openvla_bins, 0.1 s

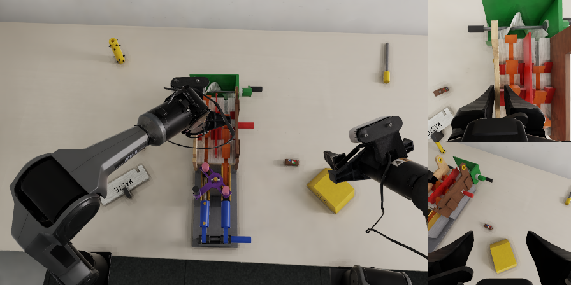R 268 12 668, -24 -29 93, 93 -35 13, 80. L -42 -44 803, 1 8 100, 100 1 -1, 14. Camera 840, -1 -38 -93

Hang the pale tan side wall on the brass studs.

128 128 128 128 128 128 218 128 127 122 128 128 128 38
